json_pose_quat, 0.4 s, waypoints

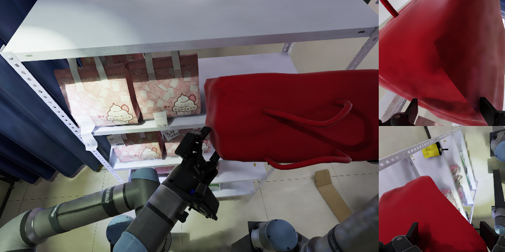R 134 -396 1689, 45 38 -81, -89 27 -37, 88. L 153 -41 1661, 83 -55 2, -23 -37 -90, 88. Camera -114 -5 2126, 55 5 -83, 3 -100 -4
{"right": {"position": [0.134, -0.396, 1.689], "rotation": [0.311, -0.603, 0.735, 0.006], "gripper": 0.088}, "left": {"position": [0.153, -0.041, 1.661], "rotation": [0.189, -0.462, 0.528, -0.687], "gripper": 0.088}}

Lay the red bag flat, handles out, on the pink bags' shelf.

{"right": {"position": [0.147, -0.394, 1.686], "rotation": [0.351, -0.606, 0.713, -0.025]}, "left": {"position": [0.167, -0.045, 1.656], "rotation": [0.224, -0.430, 0.518, -0.705]}}
